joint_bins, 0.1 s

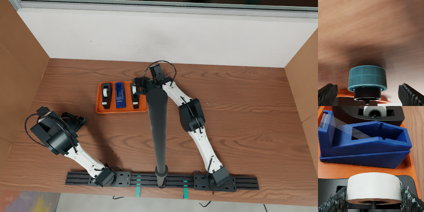R joints 31 156 136 -26 -46 -58, 496 167 88, 5 87 -49, 95 12 30, 49. L joints 50 117 67 -33 33 -103, 306 482 32, 50 -26 -83, 48 88 2, 65. Camera -107 17 1025, 47 1 -88, 4 -100 1

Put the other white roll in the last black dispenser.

128 129 127 129 128 128 17 128 129 128 128 128 128 179
